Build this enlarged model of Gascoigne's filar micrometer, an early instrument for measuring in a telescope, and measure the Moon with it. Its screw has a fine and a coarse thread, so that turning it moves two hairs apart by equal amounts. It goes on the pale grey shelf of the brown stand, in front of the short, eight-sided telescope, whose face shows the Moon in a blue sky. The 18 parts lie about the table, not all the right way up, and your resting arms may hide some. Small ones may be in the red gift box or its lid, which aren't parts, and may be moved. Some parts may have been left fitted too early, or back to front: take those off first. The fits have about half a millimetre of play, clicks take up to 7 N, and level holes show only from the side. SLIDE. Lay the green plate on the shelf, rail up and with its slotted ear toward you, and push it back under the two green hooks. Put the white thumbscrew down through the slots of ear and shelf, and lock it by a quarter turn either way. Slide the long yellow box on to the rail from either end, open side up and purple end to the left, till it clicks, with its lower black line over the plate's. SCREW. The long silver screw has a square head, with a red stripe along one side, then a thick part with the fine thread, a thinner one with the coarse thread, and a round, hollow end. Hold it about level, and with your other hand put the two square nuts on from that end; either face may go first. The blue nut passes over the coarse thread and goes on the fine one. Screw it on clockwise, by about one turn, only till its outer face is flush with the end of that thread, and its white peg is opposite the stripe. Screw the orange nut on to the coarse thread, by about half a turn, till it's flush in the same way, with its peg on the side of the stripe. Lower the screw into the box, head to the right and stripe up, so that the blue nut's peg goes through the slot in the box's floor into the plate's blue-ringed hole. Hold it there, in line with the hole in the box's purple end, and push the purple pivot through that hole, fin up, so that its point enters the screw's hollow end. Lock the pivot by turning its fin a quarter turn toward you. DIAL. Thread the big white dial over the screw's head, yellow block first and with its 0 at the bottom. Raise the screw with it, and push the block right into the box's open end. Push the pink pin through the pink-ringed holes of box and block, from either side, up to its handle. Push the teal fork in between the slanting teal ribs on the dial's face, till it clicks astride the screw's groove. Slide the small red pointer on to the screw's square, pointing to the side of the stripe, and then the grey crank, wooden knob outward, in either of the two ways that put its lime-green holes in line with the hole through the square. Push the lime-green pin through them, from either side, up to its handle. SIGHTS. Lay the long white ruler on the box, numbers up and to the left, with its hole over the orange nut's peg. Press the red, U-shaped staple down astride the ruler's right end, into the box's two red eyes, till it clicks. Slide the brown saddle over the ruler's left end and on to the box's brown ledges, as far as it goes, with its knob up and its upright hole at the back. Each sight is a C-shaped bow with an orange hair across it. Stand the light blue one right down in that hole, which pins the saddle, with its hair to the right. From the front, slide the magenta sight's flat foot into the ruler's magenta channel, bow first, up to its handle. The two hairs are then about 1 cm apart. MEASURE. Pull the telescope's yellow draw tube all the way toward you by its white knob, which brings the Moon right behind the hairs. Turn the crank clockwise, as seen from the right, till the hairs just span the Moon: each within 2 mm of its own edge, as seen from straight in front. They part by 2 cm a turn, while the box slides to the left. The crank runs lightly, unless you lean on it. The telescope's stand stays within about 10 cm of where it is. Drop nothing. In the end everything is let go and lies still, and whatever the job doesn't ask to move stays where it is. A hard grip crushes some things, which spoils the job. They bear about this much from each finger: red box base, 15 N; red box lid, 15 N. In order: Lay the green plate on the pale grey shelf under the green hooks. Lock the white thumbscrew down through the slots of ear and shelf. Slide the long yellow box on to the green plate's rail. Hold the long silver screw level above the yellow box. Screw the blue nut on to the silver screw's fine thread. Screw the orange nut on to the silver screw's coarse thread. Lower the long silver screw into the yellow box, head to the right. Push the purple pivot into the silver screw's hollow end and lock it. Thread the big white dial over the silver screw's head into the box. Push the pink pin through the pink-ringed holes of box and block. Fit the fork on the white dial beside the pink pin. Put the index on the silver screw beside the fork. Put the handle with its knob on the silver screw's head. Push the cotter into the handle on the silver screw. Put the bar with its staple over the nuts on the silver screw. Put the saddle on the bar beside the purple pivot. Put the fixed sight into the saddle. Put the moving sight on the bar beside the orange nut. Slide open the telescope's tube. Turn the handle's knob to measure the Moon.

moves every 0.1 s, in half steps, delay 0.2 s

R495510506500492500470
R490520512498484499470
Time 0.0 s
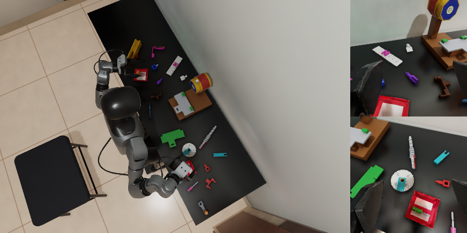C574 R514768269552557563575504434080e456764239 L453772393597523509511492401080e402781349

R489526517498480499482
R489526517496480499500
R489526517496478499500e483488496
R486528517496478499500e482486493
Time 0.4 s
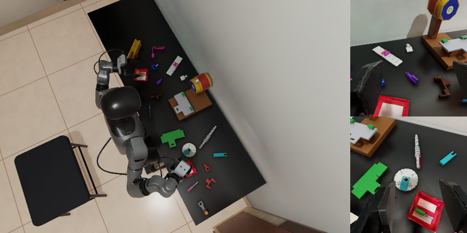C574 R513772272546557568581504442050e454764239 L453772393597523509511492401080e402781349

R486526520498476499500
R488520524500476497500
R486524520498476499500
R486528517497478497500
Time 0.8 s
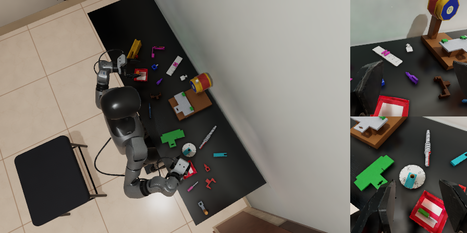C574 R511776274538558572587503451050e452763239 L453772393597523509511492401080e402781349

R486528517497478497500
R486526517498478499500e498486493
R486526517497478500500e500484490
R485526519498476499500
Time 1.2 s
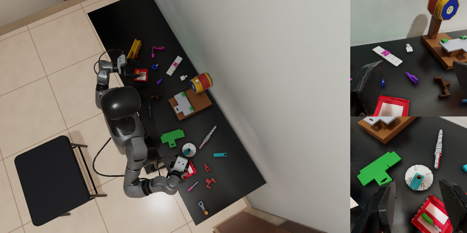C574 R509781278528559576593502464050e452764239 L453772393597523509511492401080e402781349

R485524521500476497500
R488524518497478497500
R486524517497476497500
R486526517497476497500e515490491
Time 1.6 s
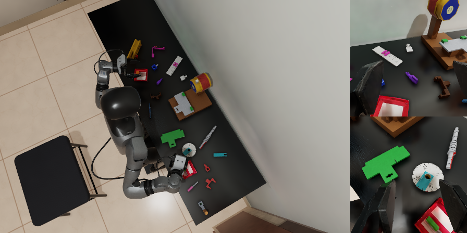C574 R507786280520560578597502474050e452762238 L453772393597523509511492401080e402781349

R486526517497476497500e516486490
R486524517497476497500
R486522520500478500500
R486524520498478499500
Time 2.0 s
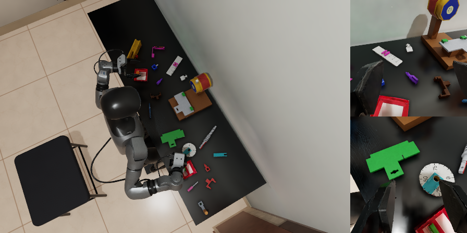C574 R504791283509561579599501488050e454762238 L453772393597523509511492401080e402781349

R486526517497476497500
R485524516497476497500
R490516510498484499500e516488493
R490514510498486499500e516486493
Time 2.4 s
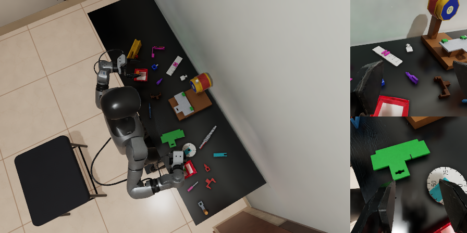C574 R502795286500561579600501500050e457763238 L453772393597523509511492401080e402781349

R491512514500486500500
R492512516503486500500
R491512514500484497500
R492514509497486497500
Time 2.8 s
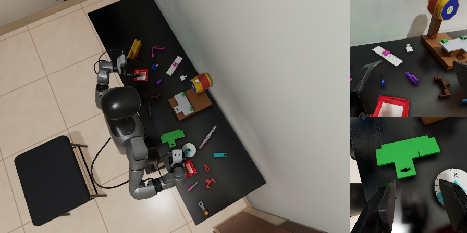C574 R500798288492562578600501509050e460762238 L453772393597523509511492401080e402781349

R492512509498486499500
R494508508498488499500e515490497
R495508506498490499500e515488494
R494504508501490498500
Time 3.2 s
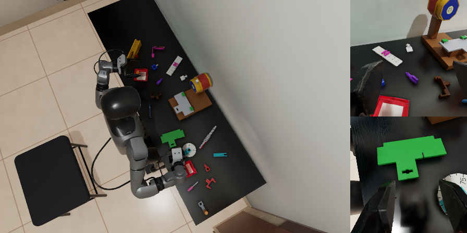C574 R499801289487563576599501516050e462763238 L453772393597523509511492401080e402781349

R494502511504492498500
R497502510503492497500
R498504509501492498500
R496504507501492498500
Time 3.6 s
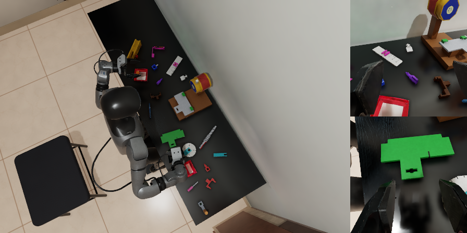C574 R498803290483564575598501521050e464762238 L453772393597523509511492401080e402781349

R496504507501492498500
R496504507501492498500e513494497
R496504507498492499500e514494499
R496504507500492500500
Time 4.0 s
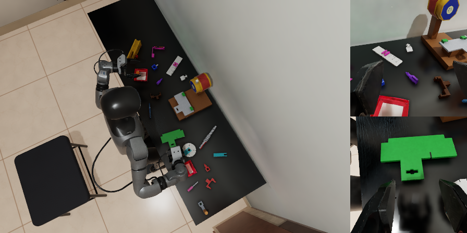C574 R498804291481564575597501524050e465763239 L453772393597523509511492401080e402781349

R498502512503492500500
R498504509501492498500
R496502507501494498500
R496500505
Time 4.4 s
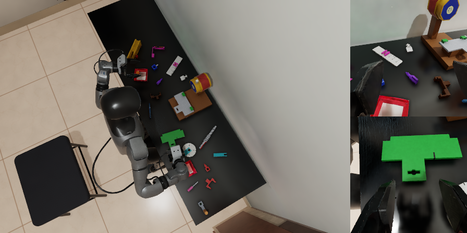C574 R497806292478565573596501528050e467762239 L453772393597523509511492401080e402781349

R499496504
R499496504
R499496504
R502496504
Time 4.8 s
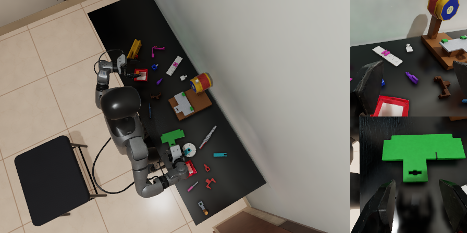C574 R497806292477565573596501529050e467763239 L453772393597523509511492401080e402781349

R502496504
R500496503
hold
hold
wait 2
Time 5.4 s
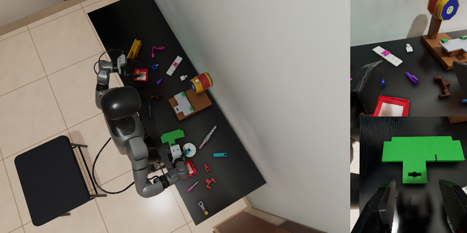C574 R497806293477564573595500530050e467763239 L453772393597523509511492401080e402781349

R498506506
R497512510
R494518513
R496518512
R497518510
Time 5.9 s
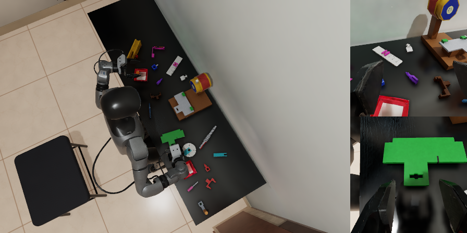C574 R496807294476564573595500531050e467764240 L453772393597523509511492401080e402781349

R498516509
R498516509
R498516506
R499512504
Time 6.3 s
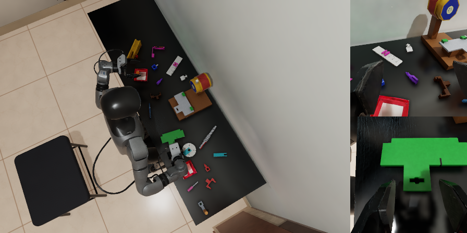C574 R495809296476564573595500531050e467765241 L453772393597523509511492401080e402781349

R499510504
R498508506
R498508506
R498510506
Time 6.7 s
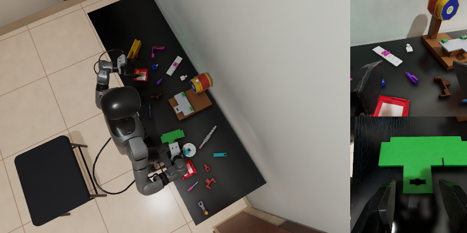C574 R495811297476564573595500531050e467766242 L453772393597523509511492401080e402781349

R498510509
R498510509
R498510506
R496510507
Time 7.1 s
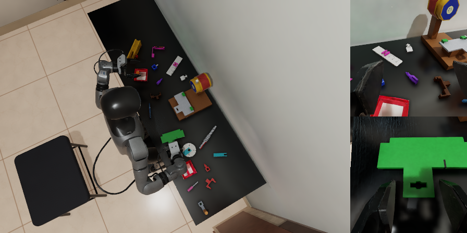C574 R495812298476564573595500531050e467767242 L453772393597523509511492401080e402781349

R496510507
R498510509
R499510507
R499508504
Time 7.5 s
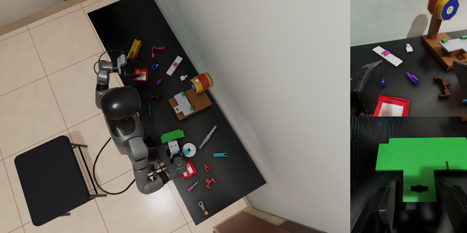C574 R494813299476564573595500531050e467768243 L453772393597523509511492401080e402781349

R499506502
hold
hold
R500502500498500499460
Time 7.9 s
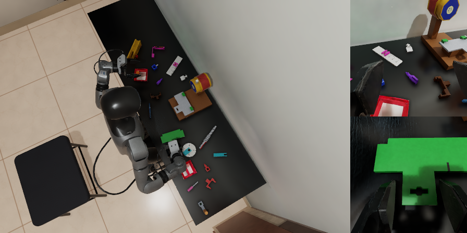C574 R494814300476564573595500531050e467768243 L453772393597523509511492401080e402781349

R500502500498500499460
R500500500498500499464
R499500502500500500465
R499500502500500500465
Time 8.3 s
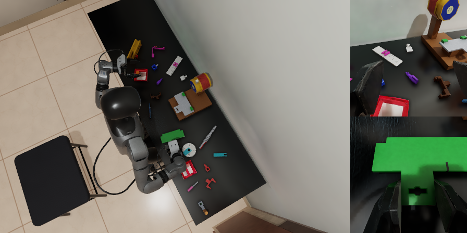C574 R494814300477564573595500530036e467768243 L453772393597523509511492401080e402781349

hold
hold
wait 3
R498492499 L501488498500502500460
R498484499 L504476495501502498460
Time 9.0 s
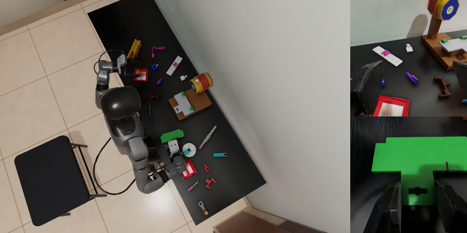C574 R494814300477565573595500530036e467768243 L453772393597523509511492401080e402781349

R501476498 L505466494503502497472
R504470501 L506462492503502497491e480482515
R505466507 L505462494503504497500e476478517
R503466505 L506462492
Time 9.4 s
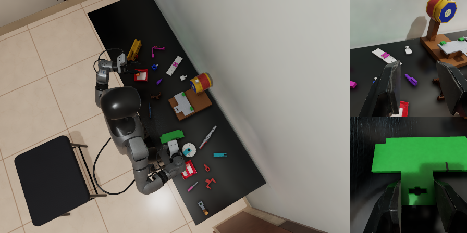C574 R494813299477566572595501530036e467767242 L454769393597523509511493401040e402780351

R505466504 L506462492501504496500
R503472503 L505474494
R503474505504500501490 L505474494501502496500
R503476505505500504490 L505470494
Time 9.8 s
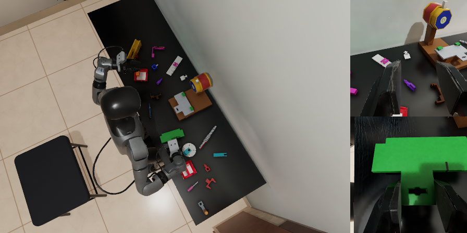C574 R494808300477566572595501530036e467766241 L455763392597522507508494401040e399777354

R505474507505500504490 L505464494503504497500e491484521
R505472509506500502490 L505464494e489482522
R505470509506500502490 L506466492501504496500
R505470509506500505490 L505466494
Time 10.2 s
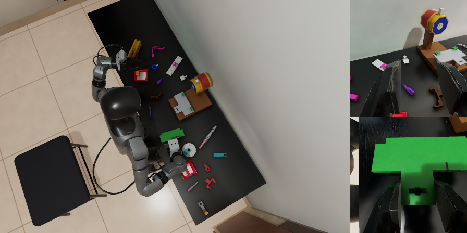C574 R494806300476565572596503529036e467765240 L456758391598521506507495400040e399775358

R505472507505500504490 L504468493501504496500
R504474511508500506490 L508470491503506497500
R504476514510500510490 L510472488504506495500
R505476517510500513490 L513472487502506494500
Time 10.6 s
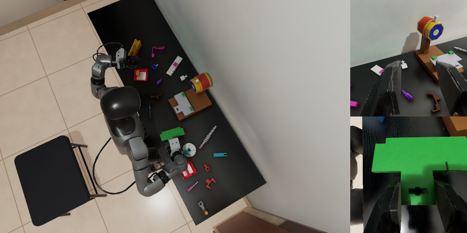C574 R494802301474563573596505529036e469764240 L457753390598519504504496400040e399773362

R506478515510502516490 L513472484504508495500e497486516
R501478514509500518490 L514472486504508495500e494484513
R502478517510502519490 L518476481505510491500
R502478517510502519490 L519478480506512489500
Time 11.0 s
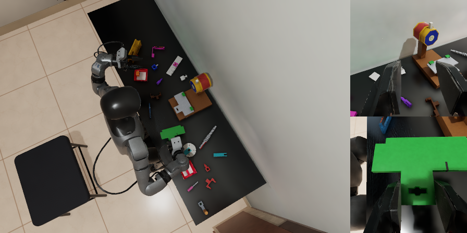C574 R495799303469558576595513529036e471765241 L460748387598517499499500400040e400772366

R503478518510502519490e522496505 L521484478506512489500
R503478518510500519490e522494505 L523488475508514491500
R503480515510500516490 L522490479506512492500e503502500
R503480515510502516490 L521496481506512492500e498502496
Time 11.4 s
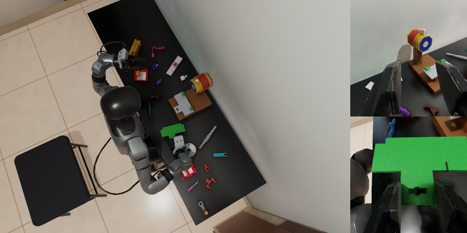C574 R495797305465552578594521529036e473765243 L463745384599512495494504400040e401771367

R503480515510502516490 L523496478506512492500
R503478518512502517490 L525496476506514489500
R503478518512502517490 L526498475508514491500
R505476517510500519490e519494505 L525500476508514491500
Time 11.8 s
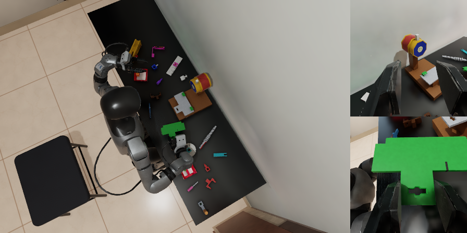C574 R495795308461545580592528529036e476765244 L467744380599508488487508401040e402772367

R505476517510500519490e521492506 L526498477509512492500
R503476515510500519490 L525498479509512492500
R505478517512502517490 L525498479508512491500e505506497
R505476517512502517490 L525500479508512491500e502506494
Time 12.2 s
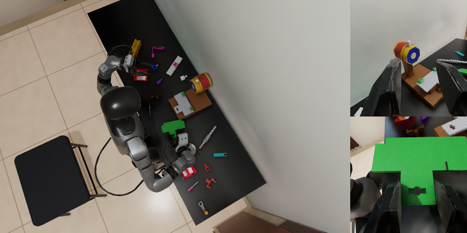C574 R495793310457538582588537530036e479765245 L471744375598504480479514403040e405775367

R503474518512502517490 L525500476508514491500
R505474517512502517490 L526498477509512489500
R505474517513500519490 L526498477509512489500
R505474517513500519490e516496508 L525498476510512490500
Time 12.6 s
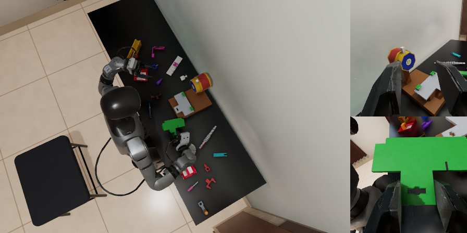C574 R495791313454530584584546530036e481766247 L476744371596499471472521406040e407776366

R505474517512500517490e518494507 L525500476509514492500
R505474517513502516490 L525500476509514492500e506500505
R506474518513502516490 L526500477508514491500e505498507
R508474519512502517490 L526498477508512491500
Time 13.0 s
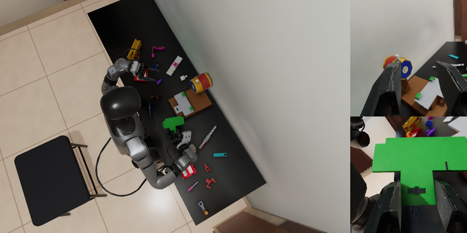C574 R495789315452522585579552531036e482766248 L479744367593496465467527410040e410777367

R507472516512502517490 L526498477509512489500
R507472516513502519490 L526498477509512489500
R505472517515500517490 L526500480508512491500
R506470518515500517490 L526502477508512491500
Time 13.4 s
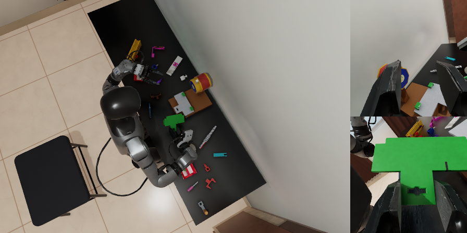C574 R496787317452514586574559532036e483767250 L484744363590493457462533414040e411778368

R505470517513500519490e514496509 L526504477509512492500e515500510
R506470518513502519490e514496509 L525506476509514492500e514500509
R507470516513502519490 L526506477508514491500
R509470515514502514490 L524504481506512489500
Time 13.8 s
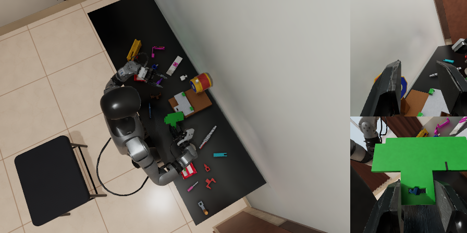C574 R496785320451505587568565534036e485769252 L488744359586491450457539419040e415779369

R507470516514502514490 L520512482506510492500
R506472515513502516490 L515520484508508494500
R507472516513502516490 L514524486505508494500
R509472515513500516490 L514526486506508492500
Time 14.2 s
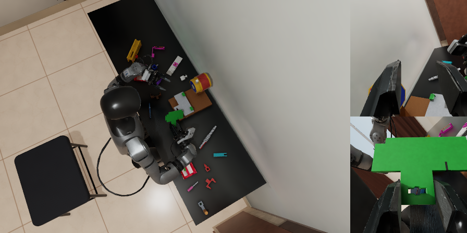C574 R496783322452497588562570536036e486769253 L492746355582489444453544423040e418779369

R509470515514500514490 L514526486506508492500
R507472513513500513490 L513520487507506495500
R506472512513500513490 L510520488505506494500
R507472511511502512490 L509524489505506494500
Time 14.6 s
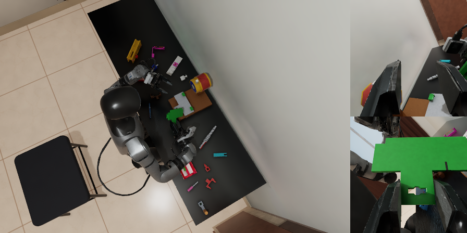C574 R496781324454489588555575538036e486770255 L494752353579489440452548427040e419782366

R507472511511502512490 L509526489505506494500
R508472512512502510490 L509530489504506495500
R508470512514502511490 L509530489504506495500
R510472513514502511490 L509530489504506495500
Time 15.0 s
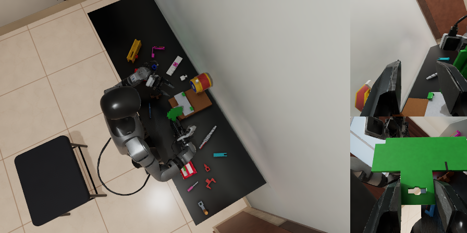C574 R496780326455485588550577539036e486771256 L495756352578489438451551429040e420783364

R508470512514502511490 L509528489504504495500
R508474509512500507490e511496506 L505518491503504497500
R509468515514502514490e510498510 L504506493
R509464520515502523490 L501498496
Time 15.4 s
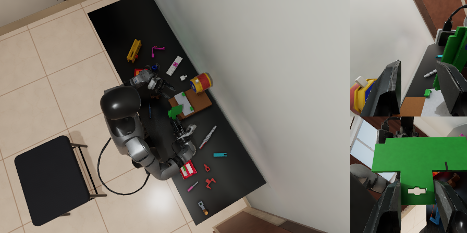C574 R496778327457479588545579541036e486772258 L497762351576488437450552431040e421784362

R511460522520504526490 L501496496
R509460520518502525490 L501494496
R510462519517502524490 L501494496
R510462519517502524490 L500494497
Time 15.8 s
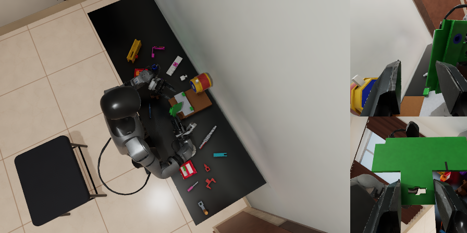C574 R497775330461469587535582545036e486773260 L497763350576489436450552431040e422785361

R510464516516502521490 L500496497
R511466514516502518490 L500496497
R510468513514502514490 L500496497
R510468513514502514490
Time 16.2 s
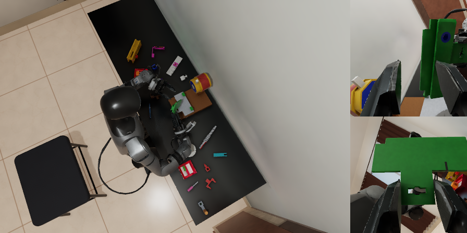C574 R497773333467460586524584548036e485775263 L497763350576489436450553432040e422785361

R510468510514502514490
R510468510514502514490
R509470508514502511490
R508472506511502509490
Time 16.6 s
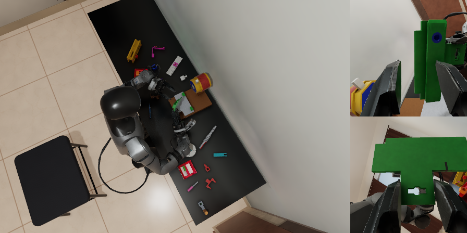C574 R498771336472454584517584551036e485776265 L497762350575488435450553432040e422785361

R508474506512500507490
R508472506512500510490
R506472508512500510490
R508472506512502510490
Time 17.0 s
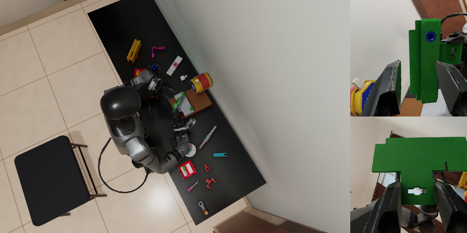C574 R498770337475452584514584552036e484777266 L497762350575488435450553432040e422785361

R508474506512502510490
R508472506512502510490
R506474505512500510490
R506474505512500510490
